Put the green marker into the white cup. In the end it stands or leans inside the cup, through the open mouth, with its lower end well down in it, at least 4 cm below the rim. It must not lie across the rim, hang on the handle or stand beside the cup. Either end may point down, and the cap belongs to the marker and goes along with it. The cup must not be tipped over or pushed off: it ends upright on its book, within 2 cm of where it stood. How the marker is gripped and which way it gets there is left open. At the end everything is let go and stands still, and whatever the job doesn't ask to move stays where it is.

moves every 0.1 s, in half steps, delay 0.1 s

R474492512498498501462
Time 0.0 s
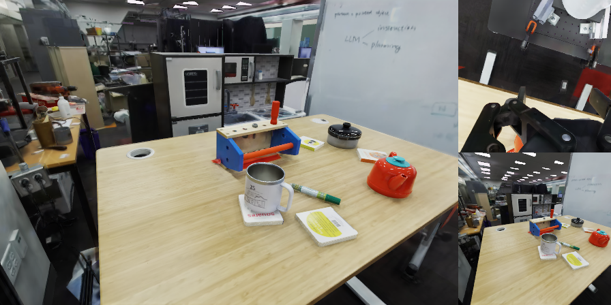C526 R655557339503599487430493429087e695469238

R447484525497496499462
R421478537496496501464
R405476548494496499474
R400476551492496498484
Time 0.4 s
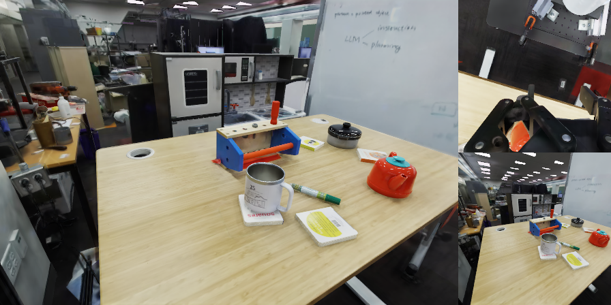C526 R650555341502599487432492427061e694466241

R423484543492498498493
R423486543492500498500
R419486544493500500500
R407482549493498500500
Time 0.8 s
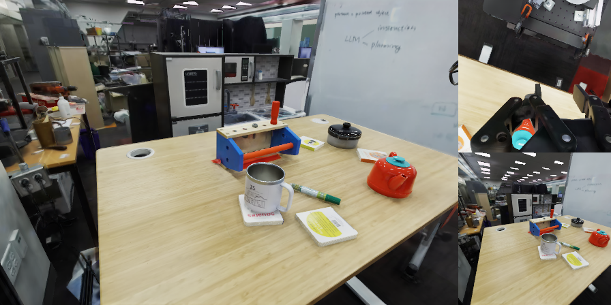C526 R639553347504599484434491426049e689461253

R424484538
R419486541
R415490541494500499500
R405488545493500500500
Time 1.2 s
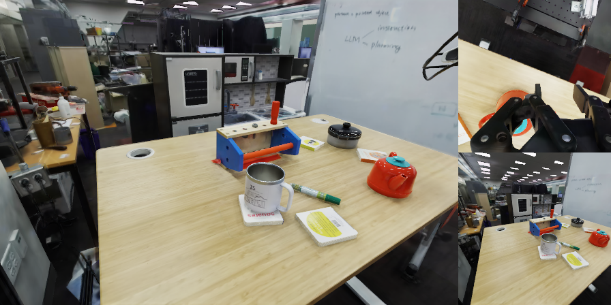C526 R629552352504598483436489424049e683457262

R423490536494500499500
R421494540493500497500
R416494540492500498500
R406492542492498498500
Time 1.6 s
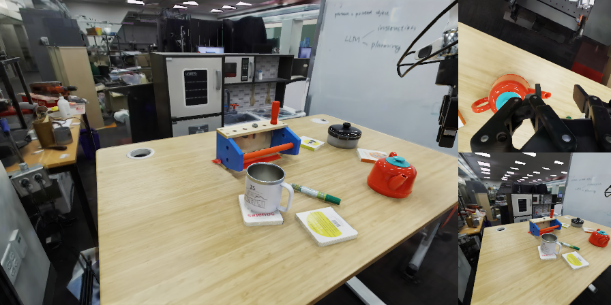C526 R618551357505598482437489423049e676455271

R424492533492500498500
R422496534492500498500
R419496534489500498500
R410496537489498498500
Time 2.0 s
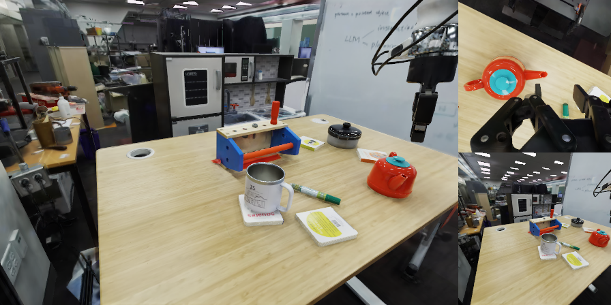C526 R607551363505598480439487422049e669455280

R428496528491498497500
R423500532491498497500
R419502534491500497500
R410502537489500498500
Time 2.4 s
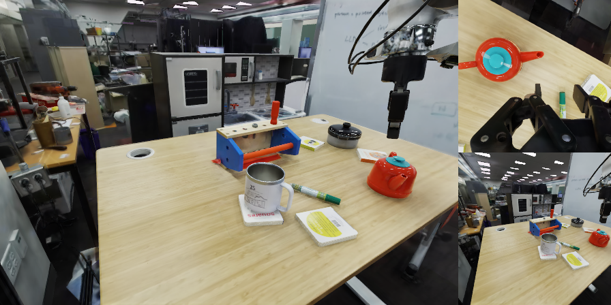C526 R597552368506597478441486421049e661456288

R428500528492500498500
R424506530491500497500
R420510531491498497500
R409512536489498498500
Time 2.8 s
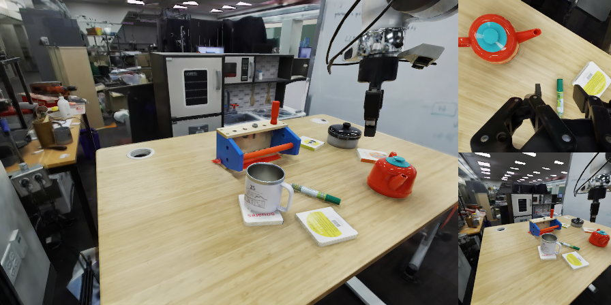C526 R587553373507597477442485420049e653459296

R426510529492500498500
R424518530492500498500
R423524532491500497500
R415526534489498498500
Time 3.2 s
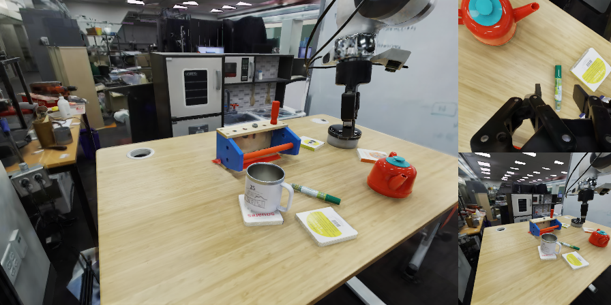C526 R577556378507597475444483419049e645464303

R429520527491500497500
R435526526492500498500
R443526523492500498500
R448526520492500498500
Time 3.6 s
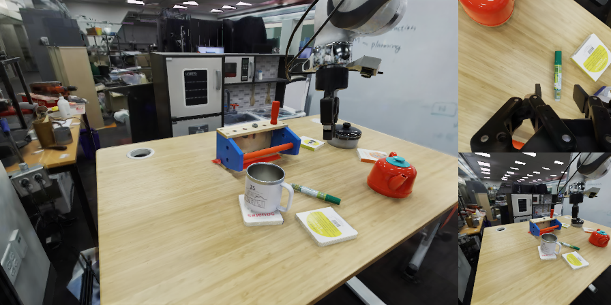C526 R568560382508596473445482418049e638470310

R453522516492500498500
R460518512494500499500
R467512507
R473508503
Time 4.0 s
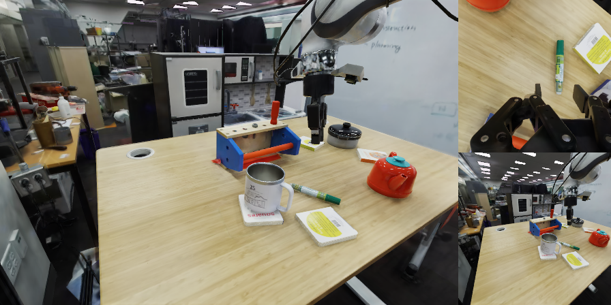C526 R563565385509596472446481418049e633475315

R478506500494502499500
R480508499494504499500
R481510500494504499500
R480512499494504499500
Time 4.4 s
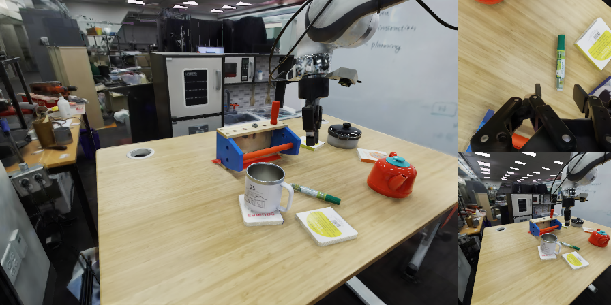C526 R561566386509595472447481418049e631477317

R482510498
R485504495
R488500496
R490496495
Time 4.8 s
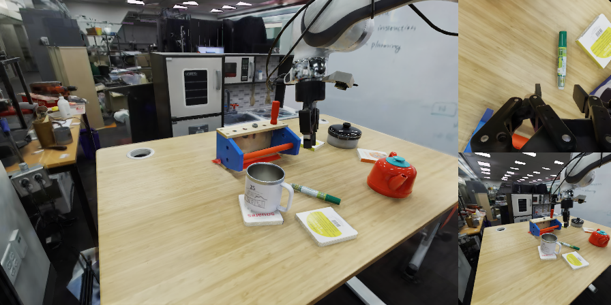C526 R559568387509595471447480418049e630479318

R491494494
R492494491
R493496493
R495498496
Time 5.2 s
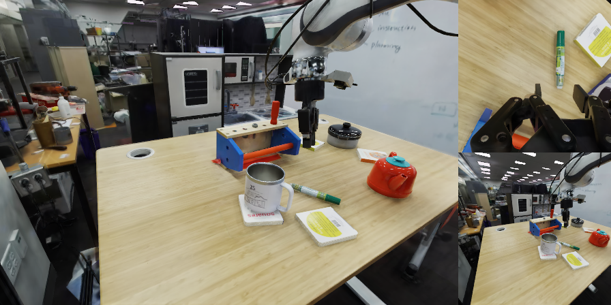C526 R559568386509595470446479419049e630479318

hold
hold
hold
hold
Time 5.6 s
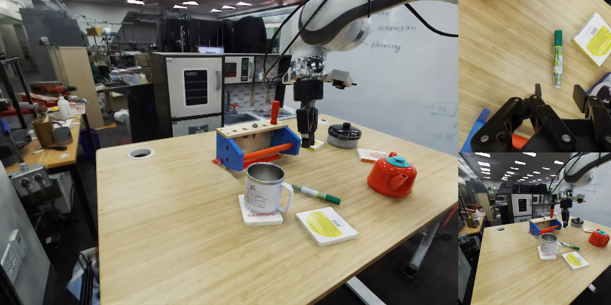C526 R558568386509595469445479419049e629480319

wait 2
R488522486499498498490
R475544473498498497490
R471568464497496495492
R473586458497496495500
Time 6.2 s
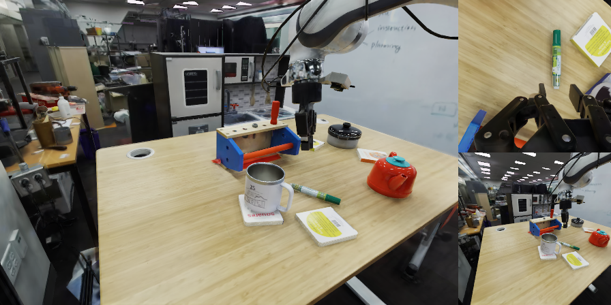C526 R557570384510594468445478419039e628481319

R478592462
R487570477
R498560482503500501500
R503550486
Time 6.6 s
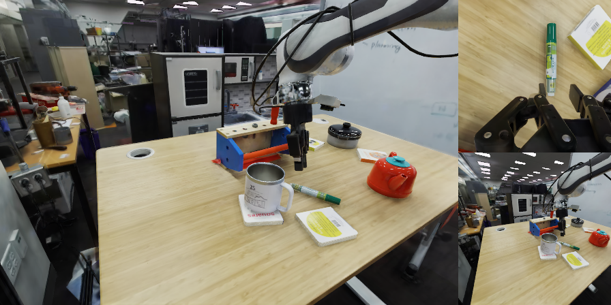C526 R553582378514593466446478419039e624484319

R506546487
R506544484503500501500
R505540485
R504532488
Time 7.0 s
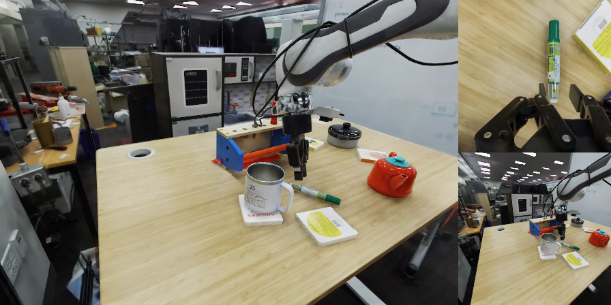C526 R554588376514593465446478419039e624485319

R502528492
R502526492
R502524492
R502526492
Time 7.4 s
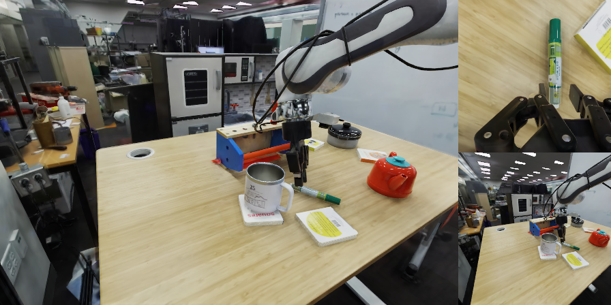C526 R554592375515593465446478419039e623485319

R503524493
R503520493
R502514496
R501510497
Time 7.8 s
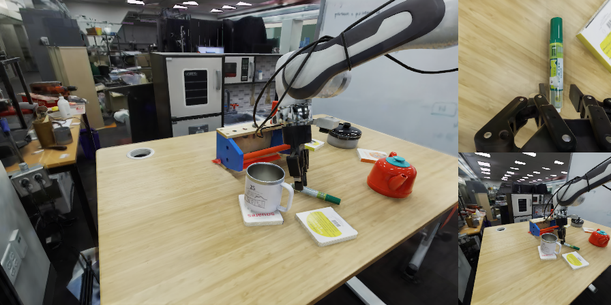C526 R554594374515593465446478419039e623485319

R499506498
R499506498
R499506498
R502504496
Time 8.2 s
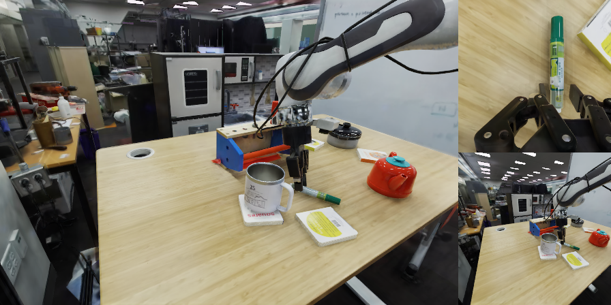C526 R554595374514593466446479419039e623485319

R504500495
R504500495
R504500495
R505500497
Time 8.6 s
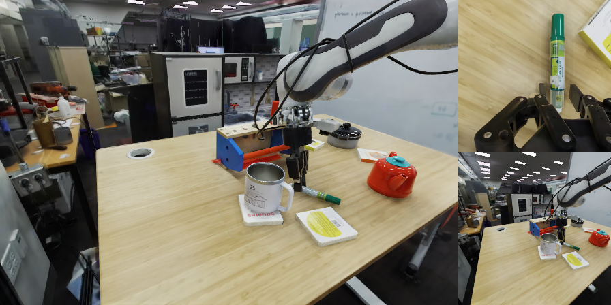C526 R554595374513593467446479419039e623485319

R503500498
hold
hold
hold
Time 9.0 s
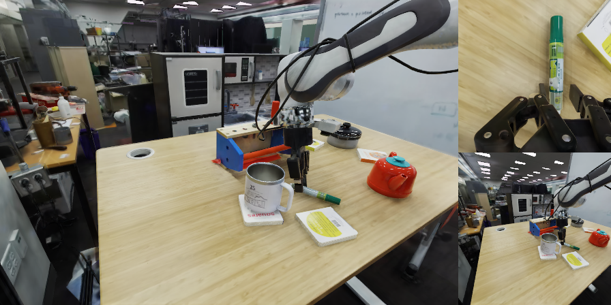C526 R554595373513593467446479419039e624484318

hold
R501500502500500500461
R501500502500500500461
R501500502500500500463
R501498502500500500473
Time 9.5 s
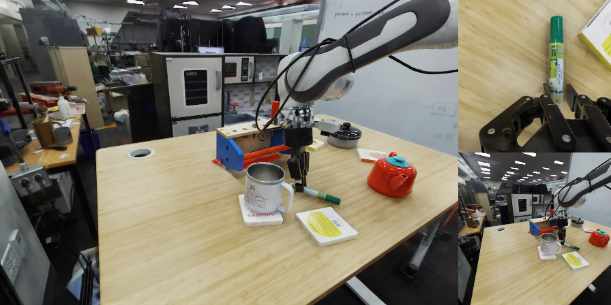C526 R554595373513593467446479419023e624484318

R499498503500500500481
R499498503500500500481
R499498503500500500481
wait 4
R499470503505500504490
R498442504507500507490
R494408502518500520490
R493386497527502530490
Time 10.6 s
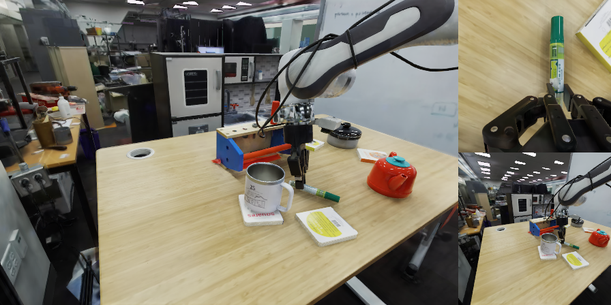C526 R553592374511594469446479418018e625482317

R491376487534502537490
R492372474535500542490
R486376461535500542490
R480384458535500542490
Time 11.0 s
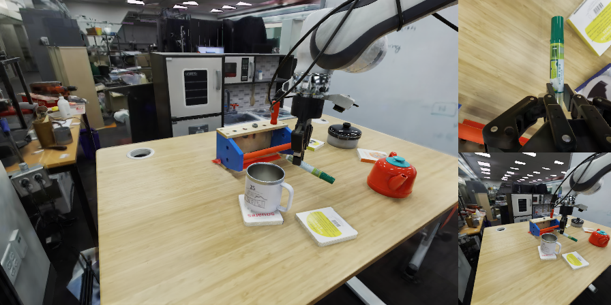C526 R549574377494599486448485416018e635470308

R468394454536500544490
R458402454536500544490
R444414451535500542490
R434422450535502542490
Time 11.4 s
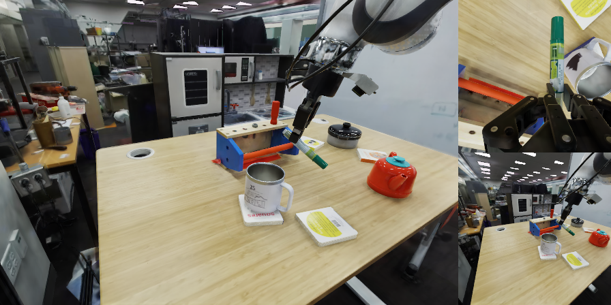C526 R542557374472596505451491414018e646461296

R428438452531502540490
R430454455526502536490
R440468463522502531490
R463482476513502520490
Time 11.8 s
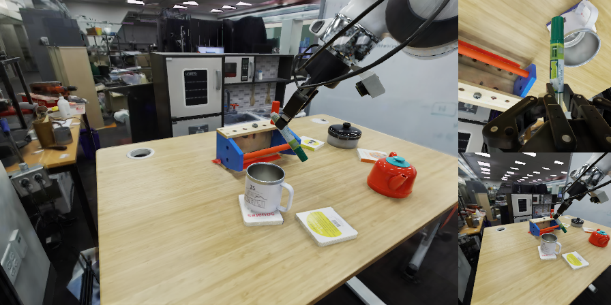C526 R530547368454586521452496412018e650458289

R469488482513504516490
R471488485512504514490
R471490485512502514490
R472494483509500511490
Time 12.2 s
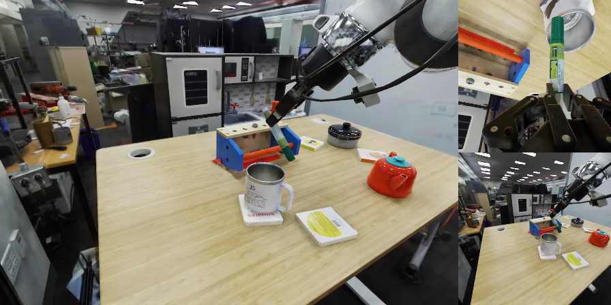C526 R525544366447580527451497413018e650458288

R474496486508500509490
R476498489507500507490
R476500492507500507490
R476502492507500507490
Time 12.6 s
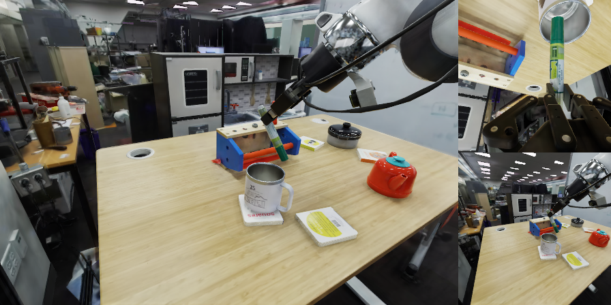C526 R522543364443576530451498413018e650458287

R474502493507500507490
R480504494505500504490
R483506497
R489506498
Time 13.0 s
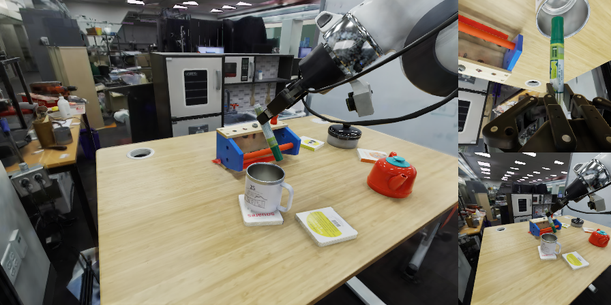C526 R519542363441574533451499413018e649458288

R490504499
R491504501
R491504501
R491504501
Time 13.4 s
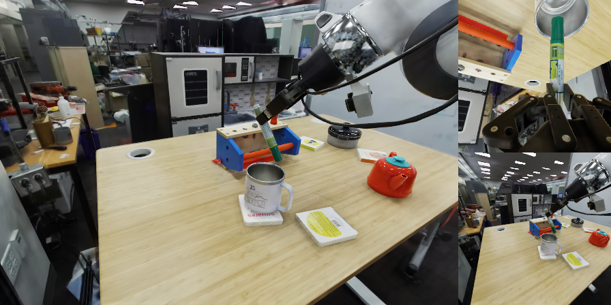C526 R519542362441573533451499413018e649458288

R494504502
R495502503
R498498504
R498496504
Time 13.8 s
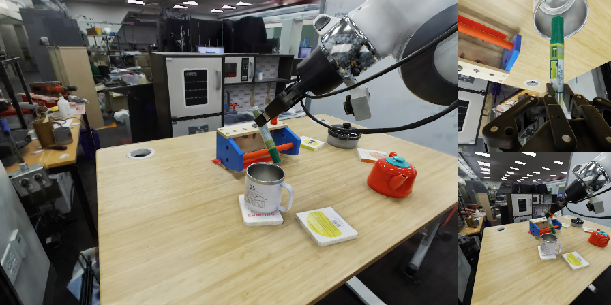C526 R518543362441573533451500413018e648459288

R498496504
hold
hold
hold
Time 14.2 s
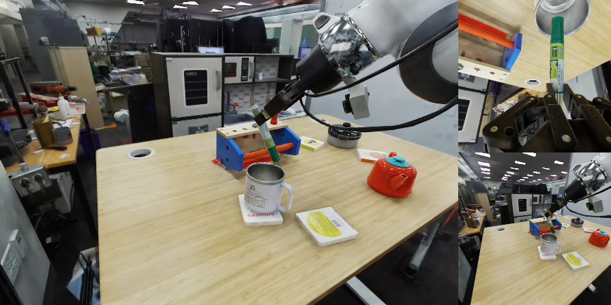C526 R518543363440573533451500413018e647459289

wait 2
R497524492503500505490
R494548487505500508490
R496574483508500512490
R503588483506500513490
R507584486505500511490
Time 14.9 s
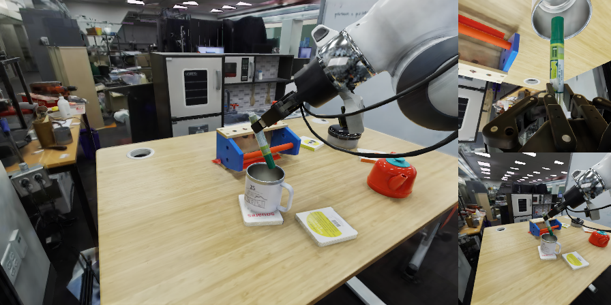C526 R517548362438570535451500413018e645460290

R508564490504500509490
R507546493502502506490
R508534495
R509526496
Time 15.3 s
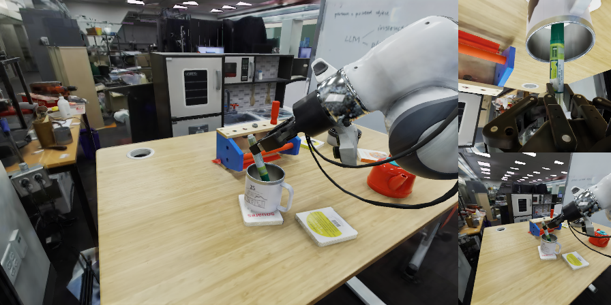C526 R517559360435567536452500412018e638463293

R511522498
R512520500
R510514501
R509514499
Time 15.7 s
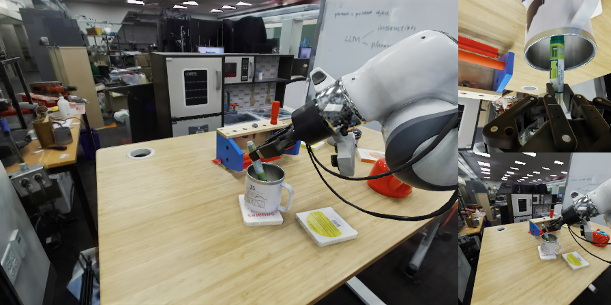C526 R517563360435567536452500412018e636464294

R509514499
R511516498
R511512498
R512508500
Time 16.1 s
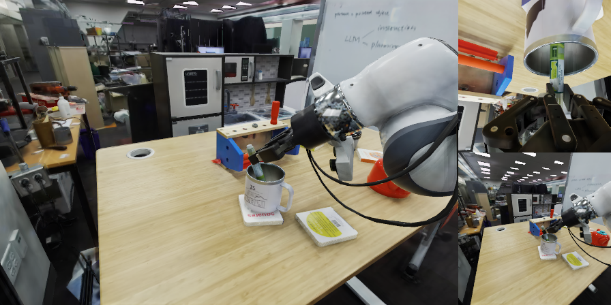C526 R516565360435567536452500412018e635465294

R512504500
R512500500
R512498500
R512498500
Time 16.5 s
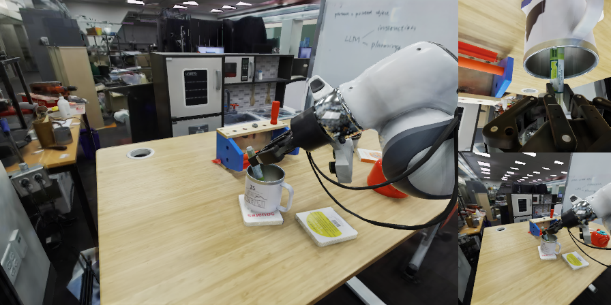C526 R516566360435567536452500412018e634465294

R512500500
R509500499
R505498497
R503496498
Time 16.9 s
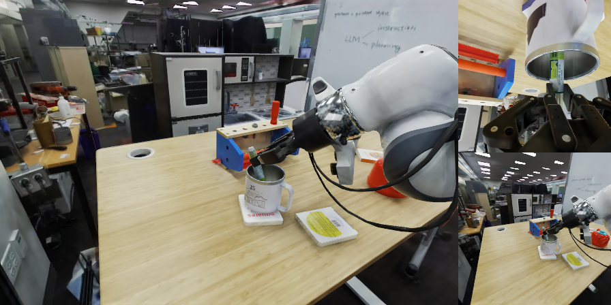C526 R518566360435566537450499413018e634465294

R501494497
R501494497
R501496497
R502498496
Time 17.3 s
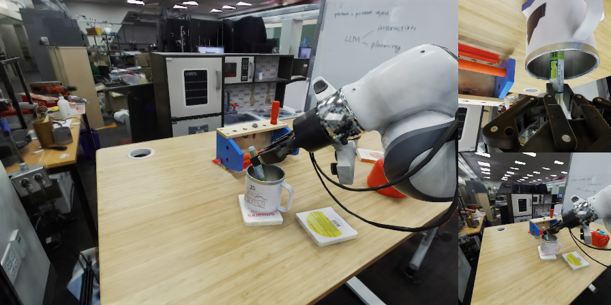C526 R518566360435566537450499413018e635465294

hold
hold
hold
hold
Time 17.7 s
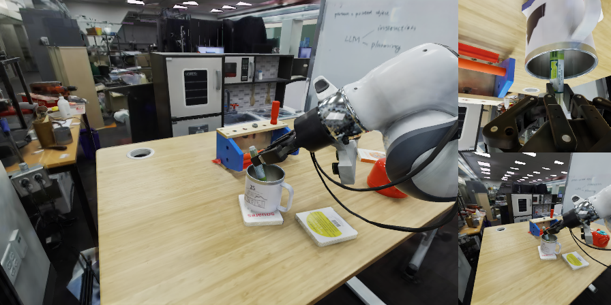C526 R518566360435566537450499413018e635465294

hold
hold
R500500500500500500540
R500500500500500500540
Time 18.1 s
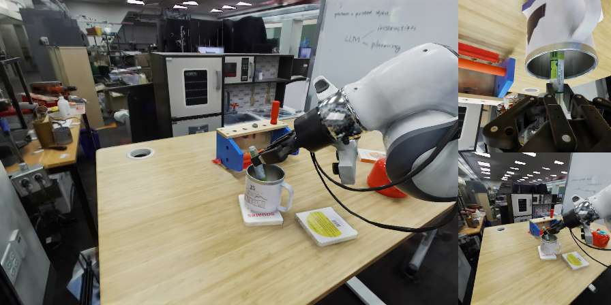C526 R518566360435566537451500413018e635465294

R502498499500500500540
R503496498500500500540
R523474487500500500540
R541452478500500500540
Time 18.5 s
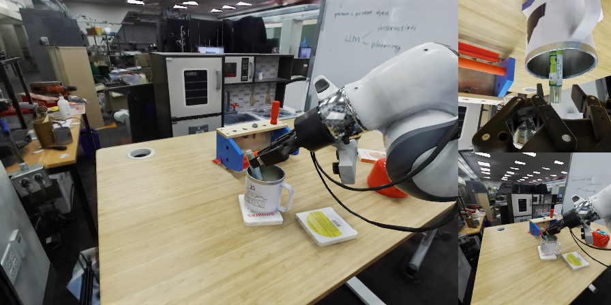C526 R518565360434566537451500413049e636464293

R554412469499500498534
R562382464499500498525
R551402472499500498516
R540438481499500498507
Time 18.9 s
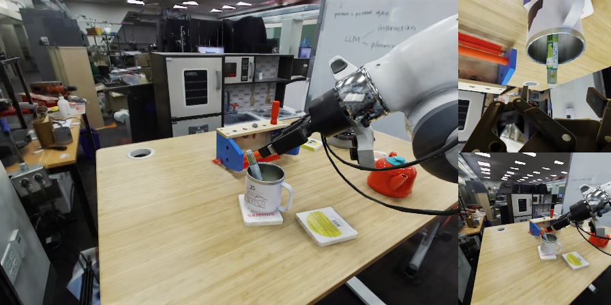C526 R523554357434565537451499413084e644460289

R526478488
R514504496
R504512502
R500510507
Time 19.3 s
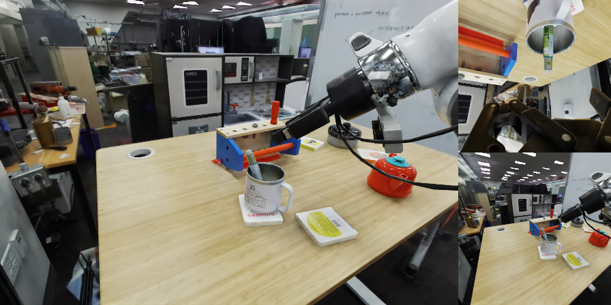C526 R527548354434565536451499413087e653457285

R499506510
R497502509
R494502506
R493500504
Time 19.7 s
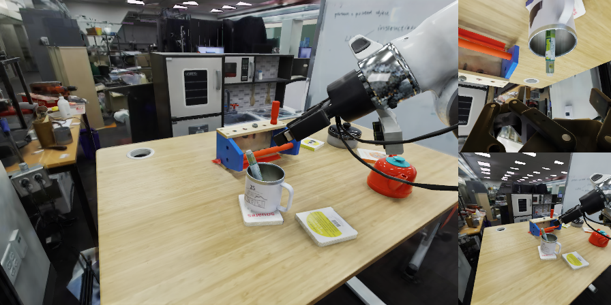C526 R528549355435566537451499413087e652457285

R492498503
R492498503
R494498502
hold
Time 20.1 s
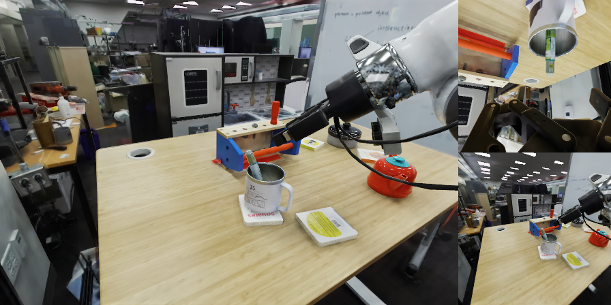C526 R527549355434566537451499413087e652457285

hold
hold
hold
hold
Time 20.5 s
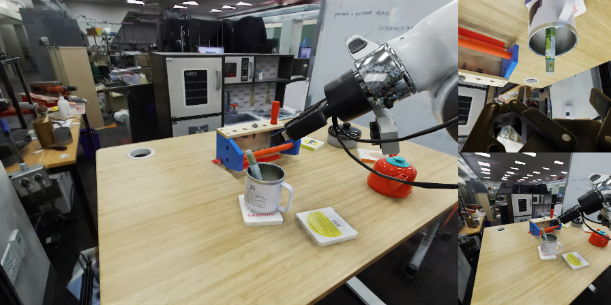C526 R527549355434566537451499413087e651457285

hold
hold
hold
hold
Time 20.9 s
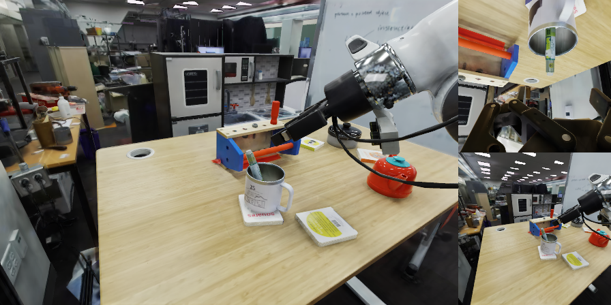C526 R527549355434566537451499413087e651457285

hold
hold
hold
hold
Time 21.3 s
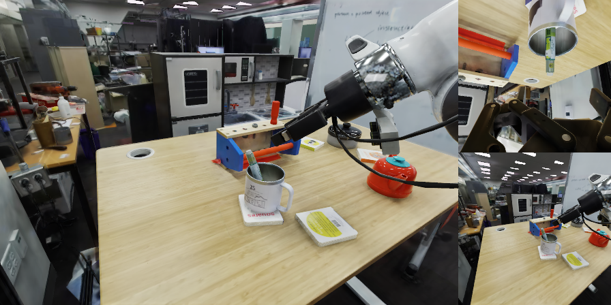C526 R527549355434566537451499413087e651457285

hold
hold
hold
hold
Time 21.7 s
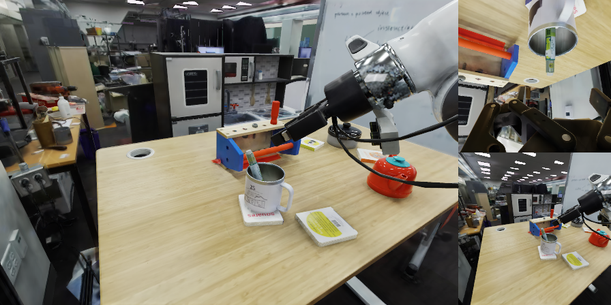C526 R527549355434566537451499413087e651457285

done
